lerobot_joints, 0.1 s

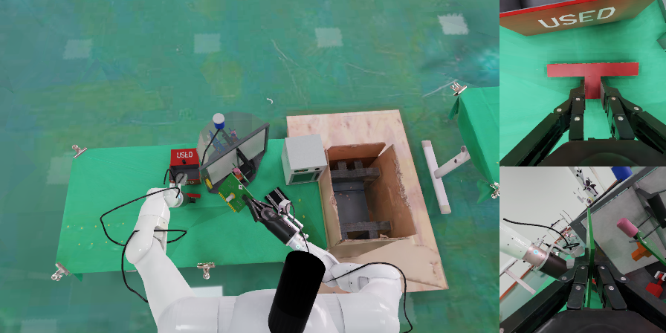R joints 44 -61 -93 66 -122 54 108, 420 74 256, 69 72 1, 57 -54 -62, 4. L joints -73 58 52 -41 121 56 -85, 487 348 15, 26 -3 -97, -10 -100 0, 20. Camera 53 59 1468, 38 0 -93, -2 -100 -1
{"right_j1.pos": 44.5, "right_j2.pos": -60.8, "right_j3.pos": -93.0, "right_j4.pos": 66.2, "right_j5.pos": -121.7, "right_j6.pos": 54.1, "right_j7.pos": 108.2, "right_grip.pos": 4, "left_j1.pos": -72.8, "left_j2.pos": 58.4, "left_j3.pos": 51.7, "left_j4.pos": -40.9, "left_j5.pos": 120.6, "left_j6.pos": 56.0, "left_j7.pos": -85.1, "left_grip.pos": 20}

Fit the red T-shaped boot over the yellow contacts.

{"right_j1.pos": 44.5, "right_j2.pos": -60.8, "right_j3.pos": -93.0, "right_j4.pos": 66.2, "right_j5.pos": -121.7, "right_j6.pos": 54.1, "right_j7.pos": 108.2, "right_grip.pos": 0, "left_j1.pos": -73.0, "left_j2.pos": 58.4, "left_j3.pos": 51.6, "left_j4.pos": -40.3, "left_j5.pos": 120.6, "left_j6.pos": 56.0, "left_j7.pos": -85.2, "left_grip.pos": 0}
